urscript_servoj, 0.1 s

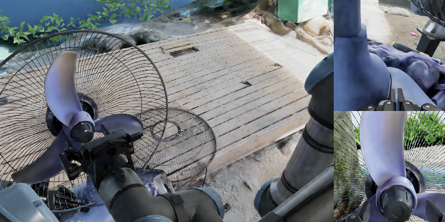R joints -3 -85 -117 -45 7 68, 422 59 549, 99 0 -12, -1 -100 -4, 77. L joints -80 -116 -102 -100 44 132, 475 100 208, -38 -80 -47, -92 32 21, 7. Camera -86 167 1065, 62 -39 -67, -53 -84 0
servoj([-0.0530, -1.4764, -2.0444, -0.7821, 0.1281, 1.1911]) # right
rq_move(29) # right
servoj([-1.3965, -2.0200, -1.7786, -1.7409, 0.7663, 2.3060]) # left
rq_move(236) # left

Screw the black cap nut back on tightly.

servoj([-0.0325, -1.4400, -2.0236, -0.9995, 0.1290, 1.3590]) # right
rq_move(0) # right
servoj([-1.3839, -2.0098, -1.7513, -1.7842, 0.7756, 2.3186]) # left
rq_move(237) # left
